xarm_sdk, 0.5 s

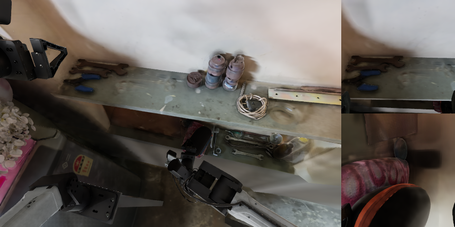R 304 76 101, 88 16 -45, 47 -5 88, 98. L 268 359 766, 83 3 -56, 3 -100 -1, 98. Camera 57 -1 1013, 41 20 -89, 23 -97 -11
right.set_servo_cartesian([303.7, 76.2, 100.8, 117.1, -6.7, 97.1])
right.set_gripper_position(847)
left.set_servo_cartesian([268.4, 359.4, 766.2, -179.0, -56.1, 0.6])
left.set_gripper_position(850)

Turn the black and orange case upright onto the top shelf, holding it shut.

right.set_servo_cartesian([300.9, 40.2, 73.5, 119.3, -2.0, 95.6])
right.set_gripper_position(850)
left.set_servo_cartesian([268.4, 359.4, 766.4, -179.0, -56.1, 0.6])
